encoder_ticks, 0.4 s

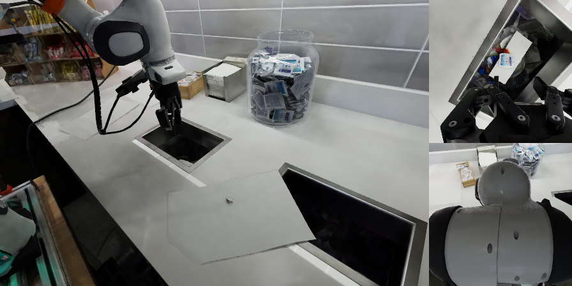R joints 9 8 -16 -136 4 144 44, 498 -64 50, -1 0 -100, 81 59 -1, 63. Camera 224 -575 404, 51 61 -61, 71 -70 -11
2149,2141,1867,495,2089,3690,2544,63

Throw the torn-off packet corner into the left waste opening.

2148,2149,1867,494,2098,3704,2535,63
